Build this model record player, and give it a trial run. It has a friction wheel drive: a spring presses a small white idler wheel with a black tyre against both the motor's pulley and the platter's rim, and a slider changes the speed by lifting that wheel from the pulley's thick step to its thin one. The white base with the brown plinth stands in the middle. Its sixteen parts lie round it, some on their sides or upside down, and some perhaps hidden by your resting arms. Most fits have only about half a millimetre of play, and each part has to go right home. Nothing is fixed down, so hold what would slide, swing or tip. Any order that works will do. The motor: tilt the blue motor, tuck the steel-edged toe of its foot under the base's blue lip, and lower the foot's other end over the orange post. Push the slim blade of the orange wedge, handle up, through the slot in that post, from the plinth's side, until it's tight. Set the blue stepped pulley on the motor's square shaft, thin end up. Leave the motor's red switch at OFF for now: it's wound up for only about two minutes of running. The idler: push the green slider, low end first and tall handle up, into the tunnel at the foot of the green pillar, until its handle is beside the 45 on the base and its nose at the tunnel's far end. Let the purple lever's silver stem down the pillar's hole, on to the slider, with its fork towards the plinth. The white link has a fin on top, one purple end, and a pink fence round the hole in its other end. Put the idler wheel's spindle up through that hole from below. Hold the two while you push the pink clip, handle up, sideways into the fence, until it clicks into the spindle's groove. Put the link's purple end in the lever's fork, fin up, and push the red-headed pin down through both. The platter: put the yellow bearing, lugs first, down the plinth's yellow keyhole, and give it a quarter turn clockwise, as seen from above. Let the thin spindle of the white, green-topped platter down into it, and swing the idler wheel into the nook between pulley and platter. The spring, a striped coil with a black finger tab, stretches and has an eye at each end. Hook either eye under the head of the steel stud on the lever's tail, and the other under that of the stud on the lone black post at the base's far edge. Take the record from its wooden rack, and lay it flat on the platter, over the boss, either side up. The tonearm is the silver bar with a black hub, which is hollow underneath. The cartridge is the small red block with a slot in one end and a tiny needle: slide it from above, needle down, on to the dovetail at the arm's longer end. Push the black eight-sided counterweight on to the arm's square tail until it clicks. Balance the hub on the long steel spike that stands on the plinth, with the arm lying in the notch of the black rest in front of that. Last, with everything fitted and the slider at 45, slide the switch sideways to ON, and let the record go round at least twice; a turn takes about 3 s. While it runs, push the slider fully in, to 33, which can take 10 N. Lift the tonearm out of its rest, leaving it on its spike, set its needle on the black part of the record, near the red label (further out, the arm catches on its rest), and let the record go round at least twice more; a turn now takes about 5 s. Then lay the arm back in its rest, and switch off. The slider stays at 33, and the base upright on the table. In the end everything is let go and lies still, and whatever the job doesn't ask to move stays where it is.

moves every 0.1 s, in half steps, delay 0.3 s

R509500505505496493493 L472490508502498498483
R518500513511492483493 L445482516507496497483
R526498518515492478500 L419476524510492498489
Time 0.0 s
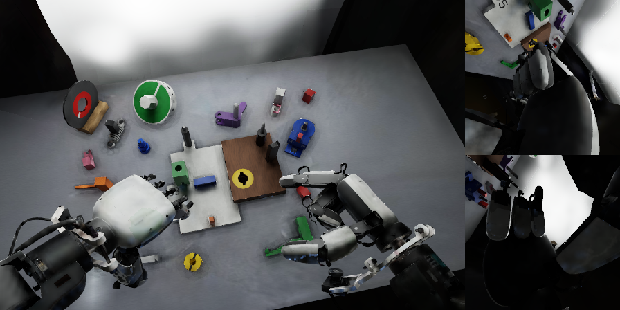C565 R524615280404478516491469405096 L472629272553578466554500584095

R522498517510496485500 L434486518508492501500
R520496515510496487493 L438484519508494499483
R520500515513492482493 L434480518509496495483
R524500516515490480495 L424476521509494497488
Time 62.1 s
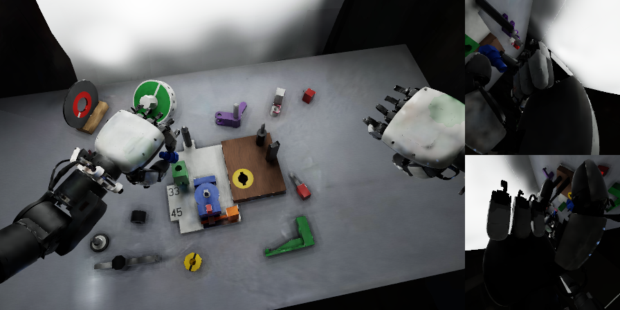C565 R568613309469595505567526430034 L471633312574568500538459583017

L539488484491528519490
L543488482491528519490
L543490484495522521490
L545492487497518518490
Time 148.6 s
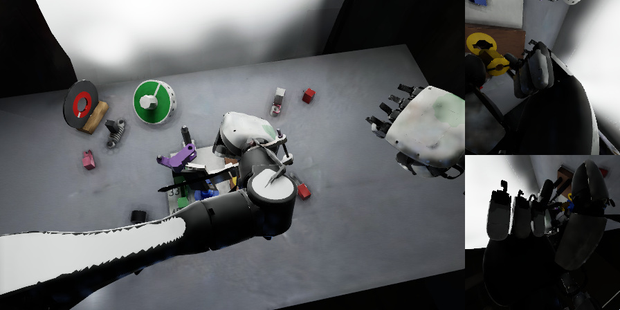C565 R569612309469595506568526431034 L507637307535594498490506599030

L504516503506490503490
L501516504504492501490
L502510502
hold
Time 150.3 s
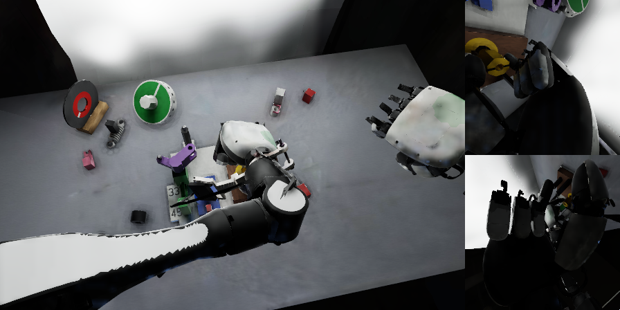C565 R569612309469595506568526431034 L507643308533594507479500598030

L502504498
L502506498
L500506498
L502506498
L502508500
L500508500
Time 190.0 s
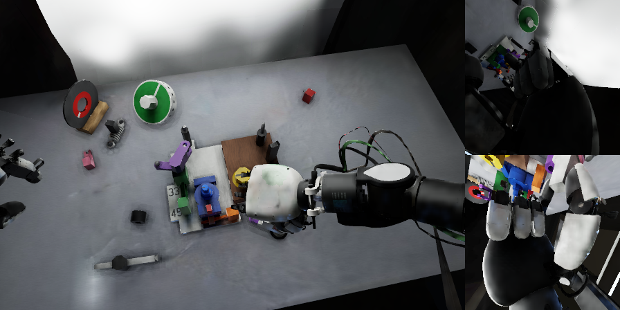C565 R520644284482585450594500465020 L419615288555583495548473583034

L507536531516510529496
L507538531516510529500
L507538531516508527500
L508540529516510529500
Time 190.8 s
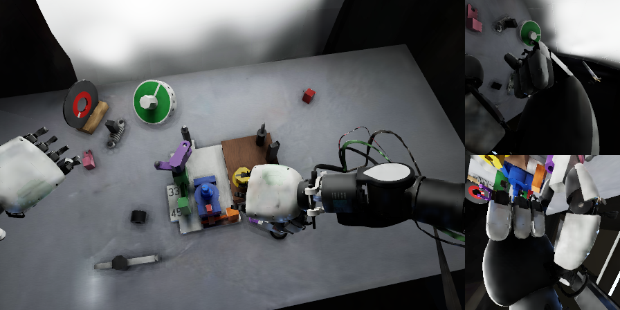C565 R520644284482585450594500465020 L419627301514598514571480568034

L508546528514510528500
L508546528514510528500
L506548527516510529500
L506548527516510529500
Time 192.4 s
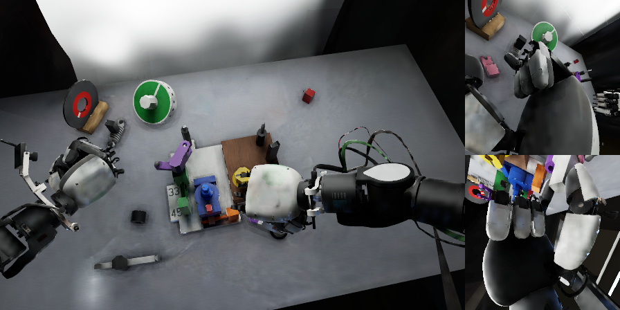C565 R519644284482585450594500465020 L419644319463578550586508550034

L502510498
L502506498
L500504498
L500504498
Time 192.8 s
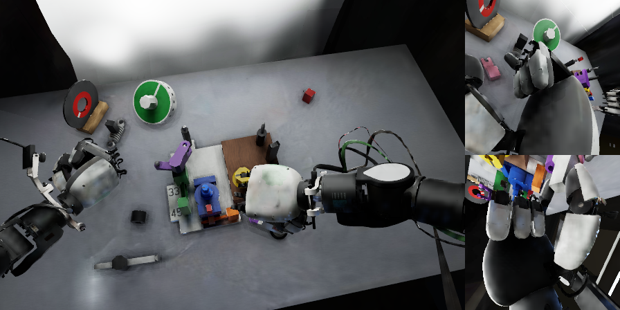C565 R519644284482585450594500465020 L420646320460575553586511549034

L500504498
hold
hold
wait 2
L498512500
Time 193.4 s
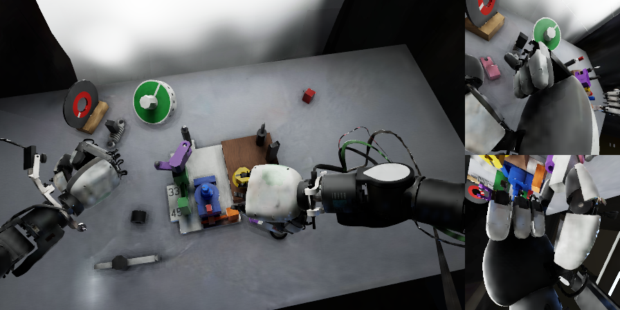C565 R519644284482585450594500465020 L420647320460575553586511549034

L496522497
L498528498
L498526498498500502500
L500520498
L500512500
L500512500
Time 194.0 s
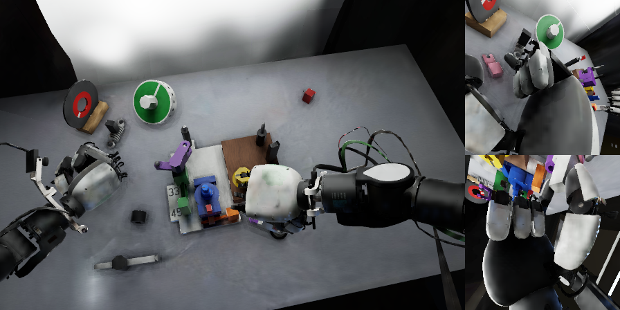C565 R519644284482585450594500465020 L419650320460575553586512549034

L500514500
L498518498
L500514498
L500508498
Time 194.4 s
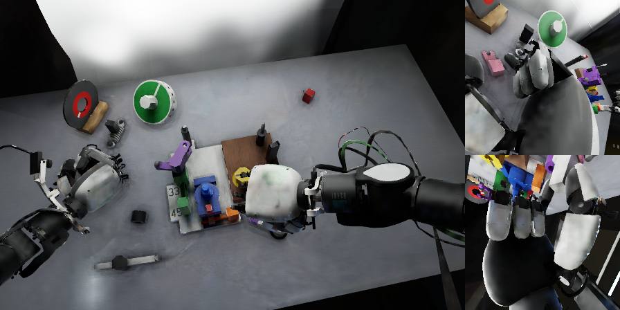C565 R519644284482585450594500465020 L419653320459575553586512549034

hold
L500500500500498500467
L500500500500498500467
L502500500500500500480
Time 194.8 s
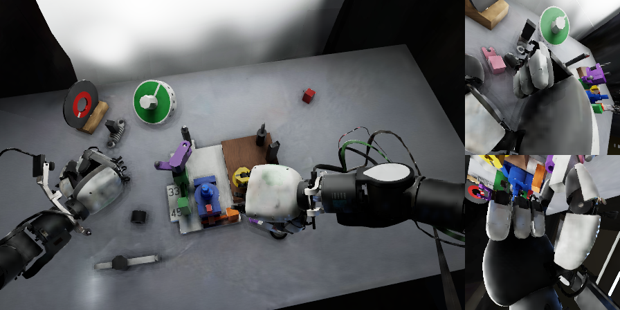C565 R519644284482585450594500465020 L419655320459575553586512549034

L500500500500500500489
L500500502500500500489
L500500500500500500489
hold
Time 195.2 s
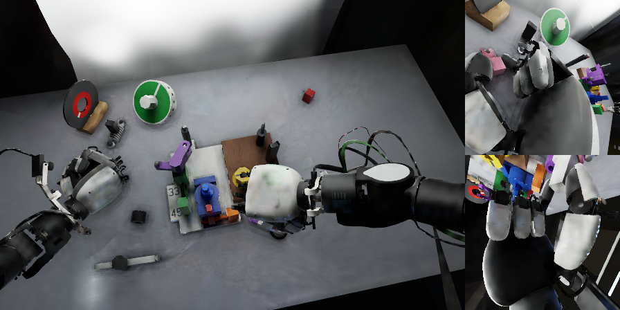C565 R519644284482585450594500465020 L418655320459575552586512550015

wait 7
L502472502
L502446502
L519426485500504498490
L527410472502506498490
L539430455500508500490
L546452450500510500490
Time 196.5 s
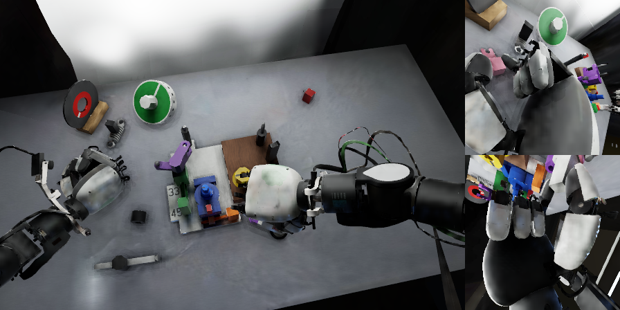C565 R519644284482585450594500466020 L419653319459576551586513549015

L548470451498508500490
L554478450498510498490
L559484446498512498490
L556486448498512498490
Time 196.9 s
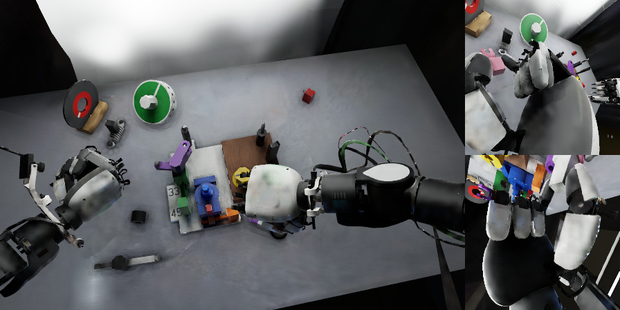C565 R519644284482585450594500466020 L427638312462574555589513545015

L556486452498514498490
L558488452498514500490
L558490452498514500490
L562492453498516500490
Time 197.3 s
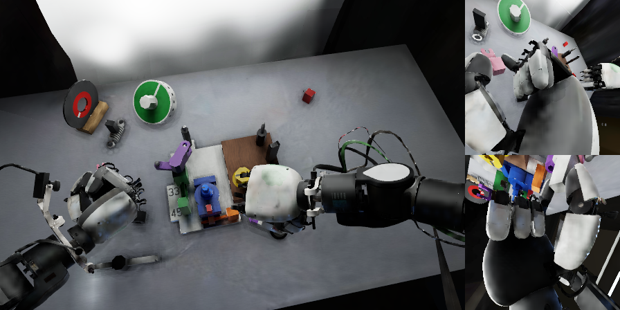C565 R519644284482585450594500466020 L437636304466574558592512538015

L564494453498516500490
L559496456498516498490
L563496457498516498490
L565496459498516500490
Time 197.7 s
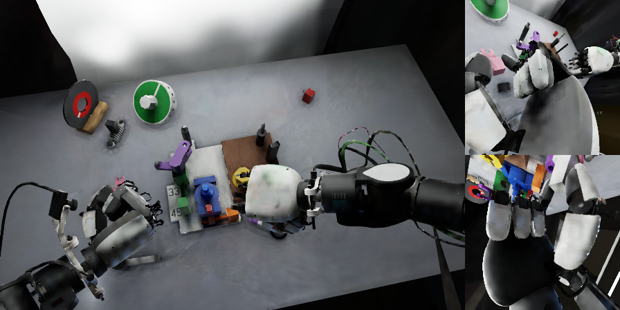C565 R519644284482585450594500466020 L448634295472574561595512529015

L569496460498518498490
L569498460500518498490
L569498462500516500490
L570500464498516500490
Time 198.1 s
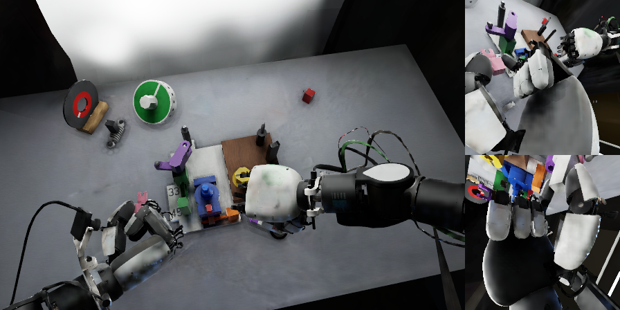C565 R519644284482585450594500466020 L460633287479575563598513518015

L576500465498518498490
L576500467498518498490
L574500469498516498490
L575502471498516498490
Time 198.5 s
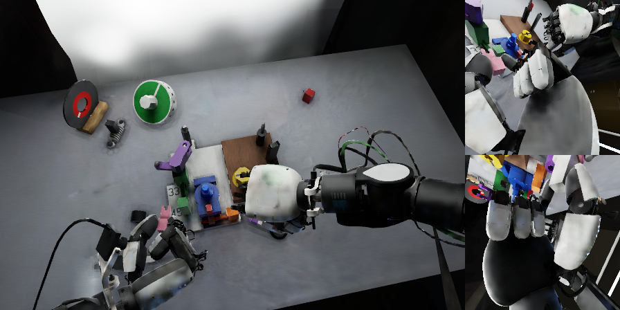C565 R519644284482585450594500466020 L473633280486574566599514506015

L579502474498516498490
L579504476500516498490
L580506478500516498490
L582510480498516498490
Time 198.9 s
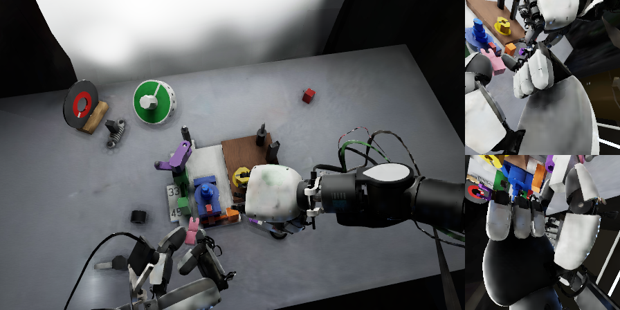C565 R519644284482585450594500466020 L486633274493575566599514495015

L579508484500514498490
L580512490500512498490
L578518492498512498490
L574518493498510498490
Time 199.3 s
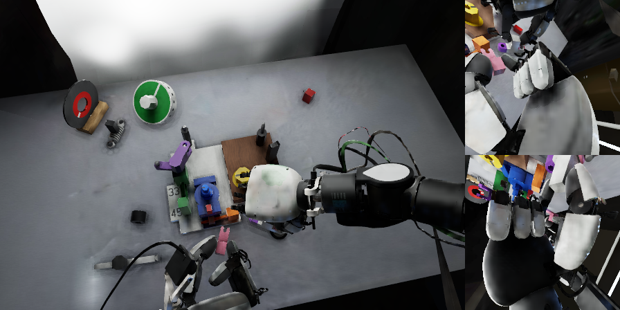C565 R519644284482585450594500466020 L500635271499574567598515485015

L551512498500506498490
L539518498500506498490
L528524500
L522526503
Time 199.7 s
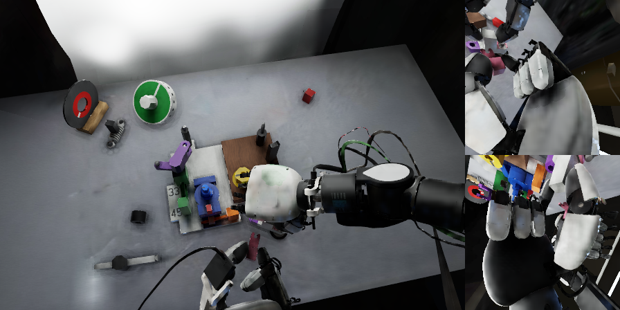C565 R519644284482585450594500466020 L513638269504575566597514479015

L520522501498504500490
L518518501
L514516502
L512514502
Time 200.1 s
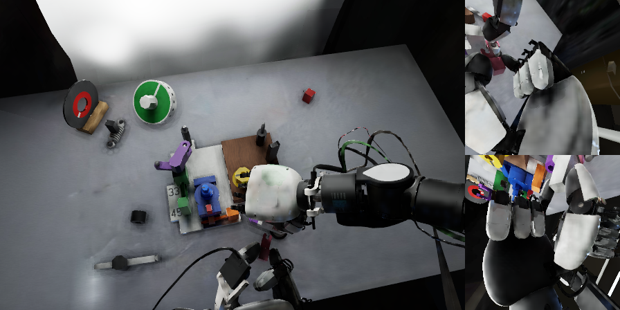C565 R519644284482585450594500466020 L518641269506574566596513476015

L512514500
L512514502500502500490
L510510502
L506506501
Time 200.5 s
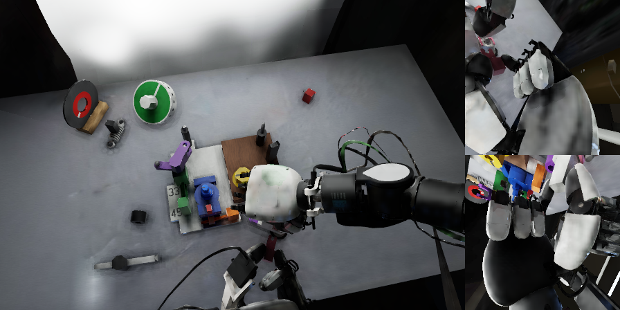C565 R519644284482585450594500466020 L520644269507575566596513475015

hold
hold
hold
hold
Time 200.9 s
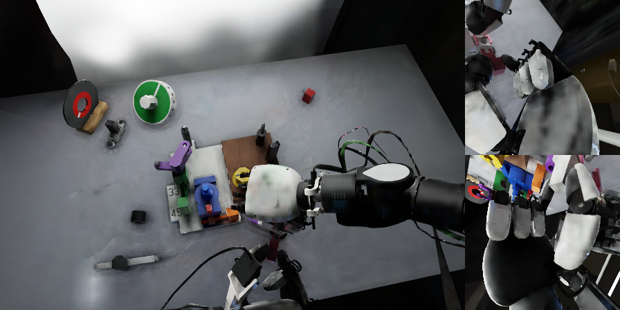C565 R519644284482585450594500466020 L522646269507575566596513474015

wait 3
L501498506500502498490
L504498511501504496490
L504496515
L505494519501502496490
L510494516499504494490
L506494515501502494490
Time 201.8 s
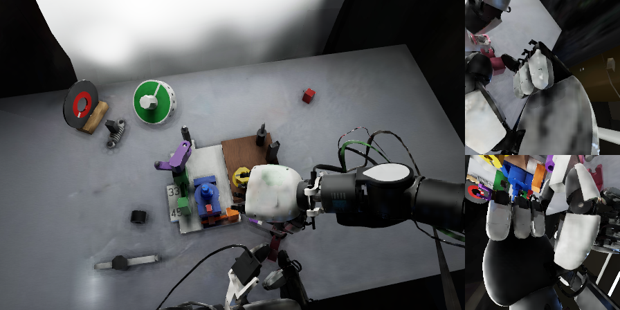C565 R519644284482585450594500466020 L522646270509575565595513472015

L502496510
L501498504
hold
hold
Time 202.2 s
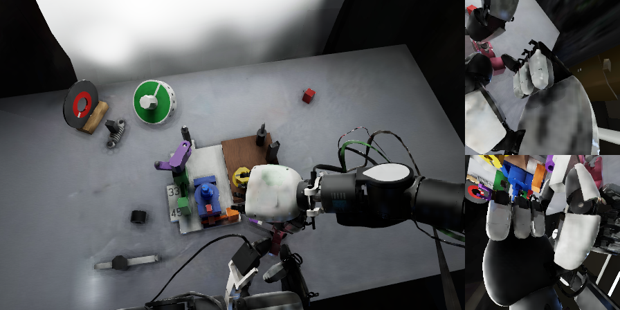C565 R519644284482585450594500466020 L523646272512575565595510471015

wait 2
L500496500498504498490
L498494502499506496490
L495494505
L495500505
L496502501
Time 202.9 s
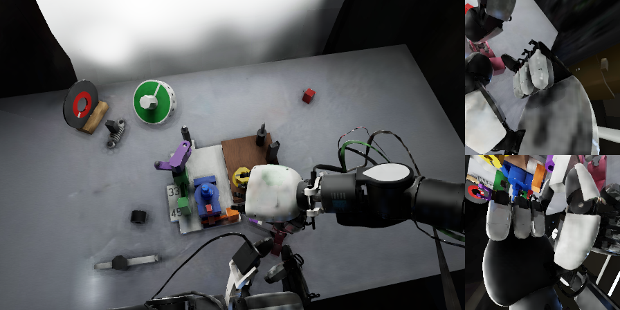C565 R519644284482585450594500466020 L524645272515575564595508469015

hold
hold
hold
hold
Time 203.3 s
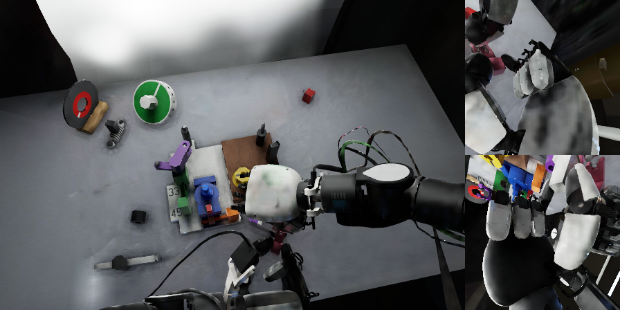C565 R519644284482585450594500466020 L524645273516575564595507468015

hold
L498502500
L496502499
L496502499
